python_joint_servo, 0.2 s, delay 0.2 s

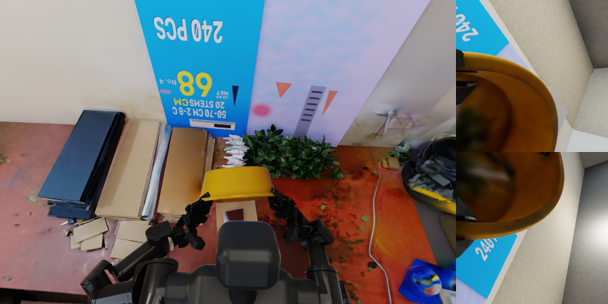R joints 5 -20 4 -88 27 -67 -2, 395 -127 355, 46 67 58, 13 -70 70, 13. L joints 9 54 -33 -115 -32 -24 46, 364 123 359, 60 -54 59, 4 -72 -70, 9. Camera -82 46 1350, 56 1 -83, 4 -100 2
right.servo_j([0.091, -0.357, 0.069, -1.533, 0.472, -1.164, -0.043])
right.gripper.move(0.013)
left.servo_j([0.153, 0.948, -0.570, -2.006, -0.553, -0.425, 0.808])
left.gripper.move(0.009)

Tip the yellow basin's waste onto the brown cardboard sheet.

right.servo_j([0.119, -0.386, 0.093, -1.615, 0.369, -1.043, 0.039])
right.gripper.move(0.000)
left.servo_j([0.162, 0.976, -0.556, -2.056, -0.449, -0.385, 0.731])
left.gripper.move(0.000)
